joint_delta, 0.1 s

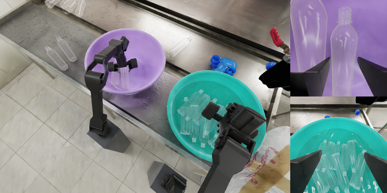R joints -1 70 74 -43 -1 -1, 358 -232 290, 77 0 -64, 0 -100 0, 86. L joints 22 122 95 -62 2 -24, 383 374 45, 3 -3 -100, 71 -70 4, 56. Camera 21 -53 840, 34 23 -91, 59 -81 1

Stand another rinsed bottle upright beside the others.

L499505496507498496501
